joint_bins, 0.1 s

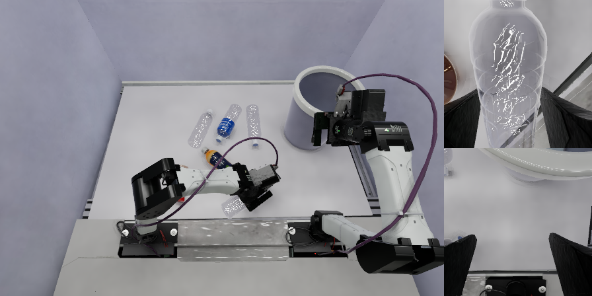R joints -2 63 75 -63 -3 -2, 257 -304 255, 62 1 -78, 2 -100 1, 86. L joints -73 109 72 -35 -5 -14, 123 -55 38, 18 -28 -94, -84 -54 0, 65. Camera -113 42 851, 49 0 -87, -1 -100 0

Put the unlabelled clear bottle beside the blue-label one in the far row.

128 128 128 128 128 128 254 128 125 133 121 128 127 70
